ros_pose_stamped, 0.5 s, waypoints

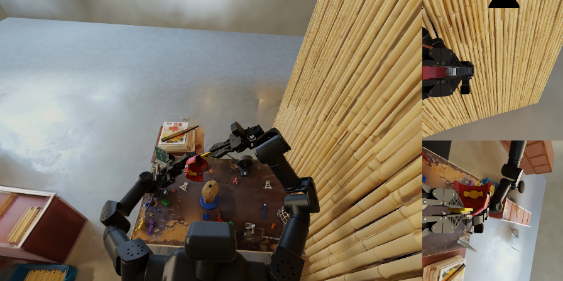R 500 5 480, -4 80 -60, 99 12 9, 13. L 524 90 424, 17 -78 60, -14 59 80, 17. Camera -99 -3 1261, 66 1 -75, 5 -100 2
right_pose: {position: {x: 0.4998, y: 0.0046, z: 0.4797}, orientation: {x: -0.579, y: -0.681, z: -0.326, w: 0.307}}
right_gripper: {position: 0.0129}
left_pose: {position: {x: 0.5239, y: 0.0904, z: 0.4239}, orientation: {x: 0.443, y: 0.047, z: 0.102, w: 0.890}}
left_gripper: {position: 0.0171}

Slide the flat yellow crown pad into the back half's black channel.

right_pose: {position: {x: 0.4996, y: 0.0095, z: 0.4757}, orientation: {x: -0.579, y: -0.681, z: -0.326, w: 0.307}}
right_gripper: {position: 0.0000}
left_pose: {position: {x: 0.5242, y: 0.0907, z: 0.4237}, orientation: {x: 0.442, y: 0.047, z: 0.103, w: 0.890}}
left_gripper: {position: 0.0000}
